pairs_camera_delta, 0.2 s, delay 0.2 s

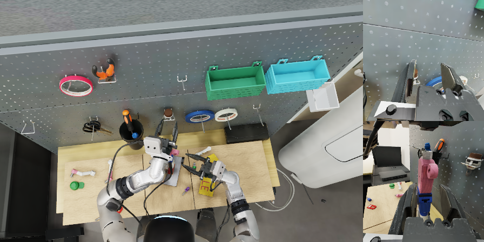R 17 139 988, -92 -40 -2, 38 -87 33, 35. L -40 6 917, 22 -92 33, 97 19 -13, 40. Camera 1257, 1 -36 -93

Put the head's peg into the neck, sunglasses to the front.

R: position x=-4 y=+13 z=-8 rotation rx=+0.1 ry=-2.3 rz=+2.8 grip=-1 | L: position x=-15 y=-18 z=+62 rotation rx=-25.6 ry=-9.9 rz=+3.3 grip=+1
